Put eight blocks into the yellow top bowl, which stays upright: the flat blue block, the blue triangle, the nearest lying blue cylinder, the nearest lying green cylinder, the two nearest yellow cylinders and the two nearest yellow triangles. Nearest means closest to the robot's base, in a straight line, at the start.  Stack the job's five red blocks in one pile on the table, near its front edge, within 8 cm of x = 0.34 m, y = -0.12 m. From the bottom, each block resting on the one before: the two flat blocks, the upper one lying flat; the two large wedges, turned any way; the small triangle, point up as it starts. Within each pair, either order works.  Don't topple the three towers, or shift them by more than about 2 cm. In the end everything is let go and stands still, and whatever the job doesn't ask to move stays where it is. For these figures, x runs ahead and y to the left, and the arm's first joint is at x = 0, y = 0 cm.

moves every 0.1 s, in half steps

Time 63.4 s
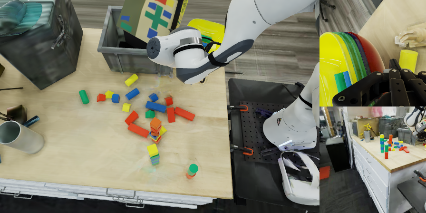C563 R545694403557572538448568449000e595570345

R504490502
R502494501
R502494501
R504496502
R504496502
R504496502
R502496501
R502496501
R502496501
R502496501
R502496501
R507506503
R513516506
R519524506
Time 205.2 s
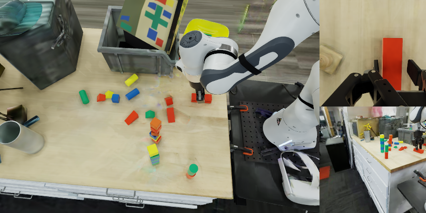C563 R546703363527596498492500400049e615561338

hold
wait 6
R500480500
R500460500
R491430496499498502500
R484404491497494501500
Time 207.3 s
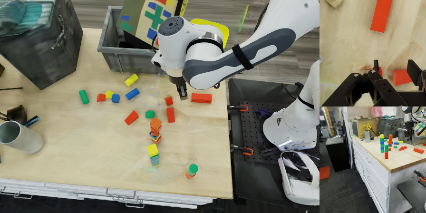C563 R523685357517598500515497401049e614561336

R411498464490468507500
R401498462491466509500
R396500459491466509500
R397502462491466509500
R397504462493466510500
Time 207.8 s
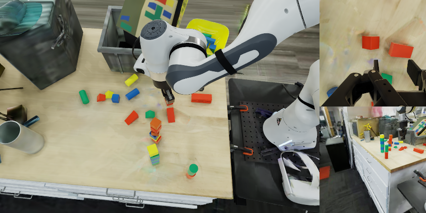C563 R505684352512599500536496407049e604564337

R394506463493466510500
R394506463493466510500
R419504470494474508500
R419508470494476508500
R416510468496474509500
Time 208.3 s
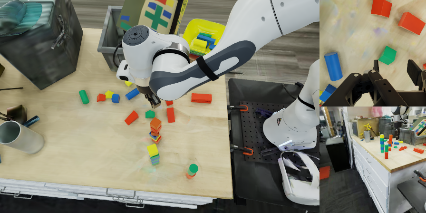C563 R490685347506600500551497414049e594569337

R408512465496472509500
R425510468497478507500
R432516471498482505500
R440520477498484505500
R444520479498484504500
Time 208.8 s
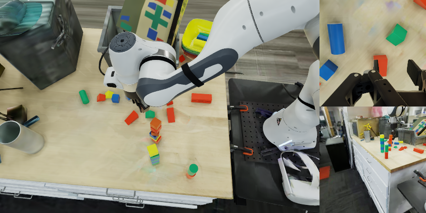C563 R478687343502600499561498420049e587574337

R449520481498486504500
R459514484498488504500
R467516485498490504500
R475514487499492502500
R482516487501492503500
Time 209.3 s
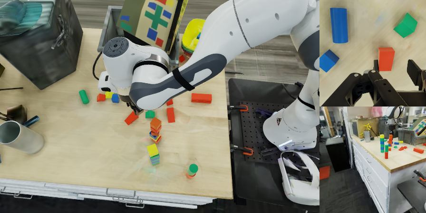C563 R473691342501600499564498423049e582577337

R483516488501492503500
R483516488501492503500
R485514489501492503500
R487508490501494503500
R491504491501494503500
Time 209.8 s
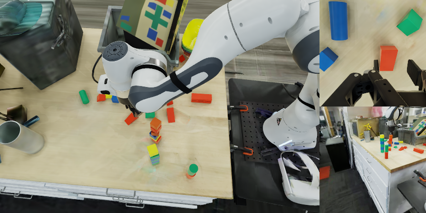C563 R472694342501600498565498424049e580579337

R493500492
R493498492
R493498492
R493498492
R494498493
R494498493
R494498493
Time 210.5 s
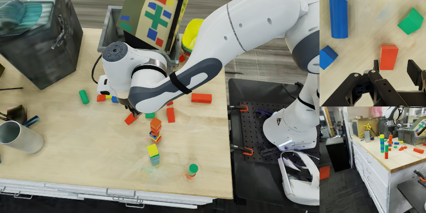C563 R471694341500600498566499425049e580579337

R496498494
R495498496
R497500497
R497500497
R497500497
R497500497
R497498497
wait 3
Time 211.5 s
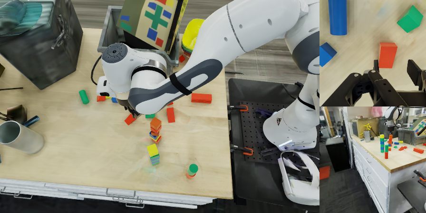C563 R471694340500600499567499426049e580579337

hold
hold
hold
hold
R500516500
R500530500
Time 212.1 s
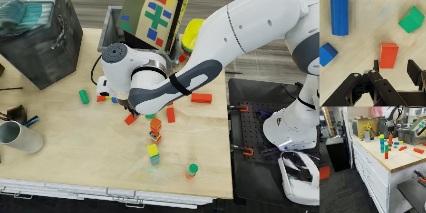C563 R471694341500600499567500426049e580579337

R500544500
R502550501
R504544502
R504536500
R504528500
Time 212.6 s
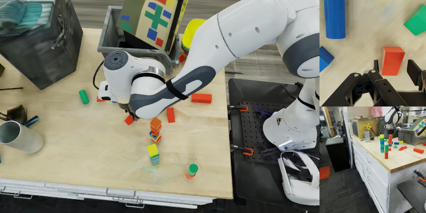C563 R470702341500600499567499426049e577582337

R504522500
R506520501
R506516501
R507516499
R507518499
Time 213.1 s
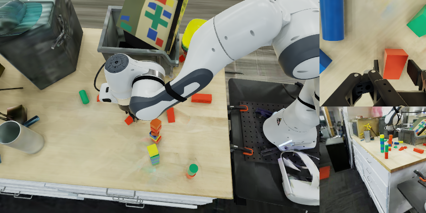C563 R470705341500600499567499426049e575583337

R507514499
R507510499
R507506499
R507504499
R507502499
R506502501
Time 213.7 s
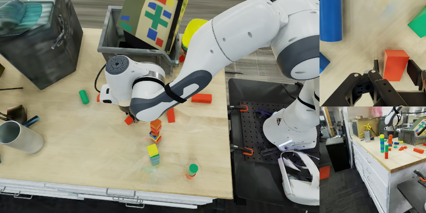C563 R470706341500600499567499426049e575584337

R506500501
R506500501
R504498500
R504498500
R504496502
R504496502
R504496502
R504496502
R504496502
R504496502
R504496500
R504496500
R504496500500502500460
R504496500500502500460
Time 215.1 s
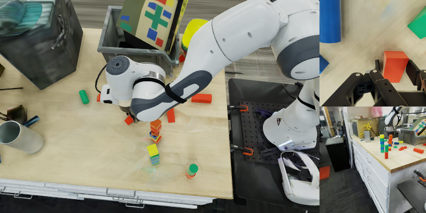C563 R470707341500600499567499426041e575584337

R504496500500502500460
R504496500500502500464
R504496500500502500471
R504496500500502500471
R504496500500502500471
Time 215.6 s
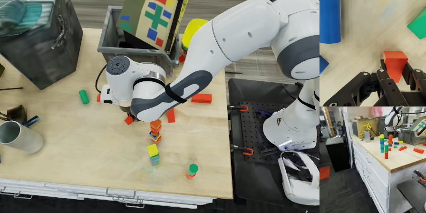C563 R470707341500600499567499426029e575584337

R503496499
hold
hold
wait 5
R500480500
R500462500
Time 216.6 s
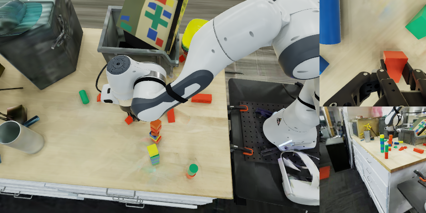C563 R471706341499600499566500425029e576583337

R521438507500494500490
R544424514499488497490
R576430521500480496490
R596440526500474496490
R608452529498472495490
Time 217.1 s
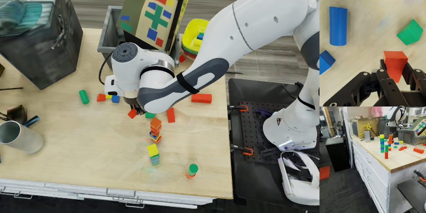C563 R475695343498600500570501429029e583576337

R586470519498478495490
R585476517497476497490
R587480516497474497490
R595482517496470498490
R573484513497476501490
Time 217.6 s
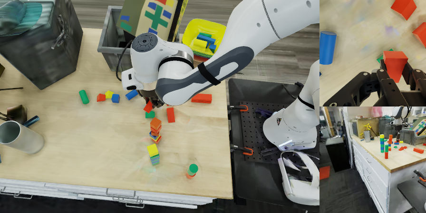C563 R493691349501600500580499440029e596568337

R575482514497474503490
R578482516497472503490
R588482518497468503490
R569484514497474503490
R573482513495474502490
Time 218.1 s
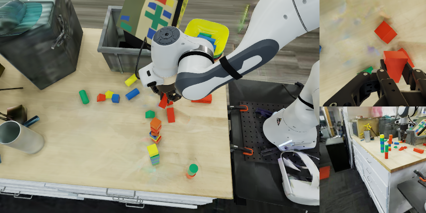C563 R507689353502600501588499453029e607563337

R575482514495472502490
R583482520495468502490
R565484516497474503490
R568484520496474505490
R573484522496474505490
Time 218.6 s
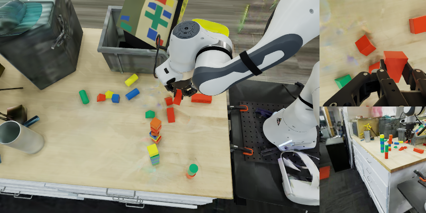C563 R521688356503600500594498467029e619560335

R583486525496470505490
R563486520498478505490
R565488521498478505490
R570492521498476505490
R568496524498476504490
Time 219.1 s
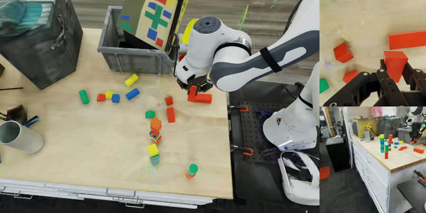C563 R535688360503600499598497480029e630558333

R567506526498478504490
R558512527498480504490
R550516525500482504490
R532522521500486504490
R516522518501490503490
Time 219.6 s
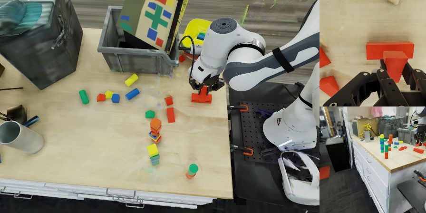C563 R546692362502600498599498488029e636558333

R504522515501492503490
R497518516501492503490
R494516517501494503490
R492516518
R487518518
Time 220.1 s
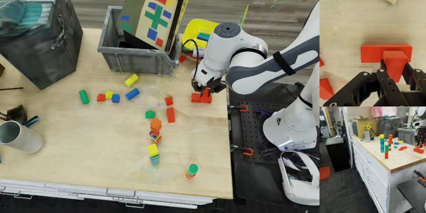C563 R548695362501600498600499490029e636558333

R487520518
R485520518
R486516516
R486510516
R486504516
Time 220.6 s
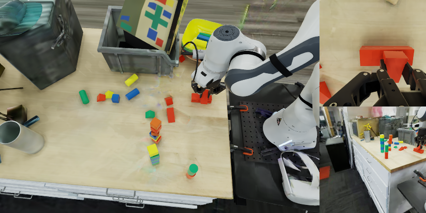C563 R548698362501600499600499490029e634558334

R486502516
R486500516
R486500516
R486500516
R486500516
R486500516
R486502516
R487502514
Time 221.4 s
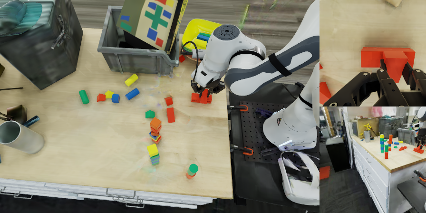C563 R548698363500600499600500492029e633558334

R489500510
R490500507
R491498505
R492498503
R492498503
R492498503
R492498503
R492498503
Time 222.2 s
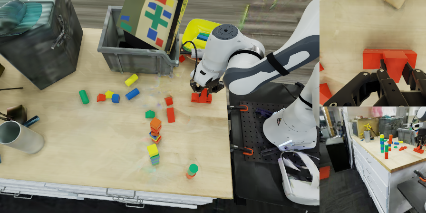C563 R547698364500600499600500492029e632558334

R494498504
R497500503
hold
hold
hold
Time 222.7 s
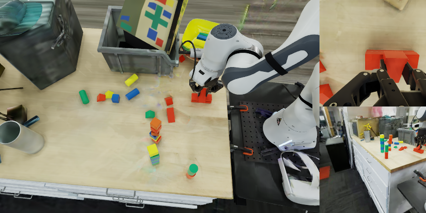C563 R546698365500600499600500492029e631558334

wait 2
R501502498
R501506498
R501506498
R501506498
R499504497500500500527
R498502499500500500527
R498500499500500500527
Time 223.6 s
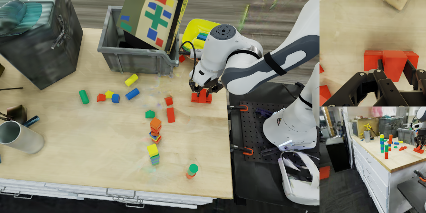C563 R547699364501600499600499492041e631558335

R498500499500500500520
R498500499500500500511
hold
hold
hold
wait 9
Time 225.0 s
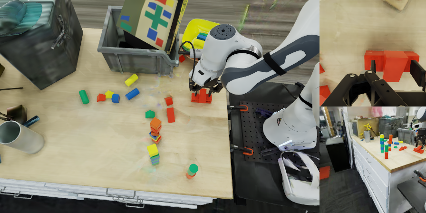C563 R546699365501600499600499492057e631558335

R501484498500500500525
R501470498500500500525
R501464498500506496522
R503462497500514491513
R506466496500526485505
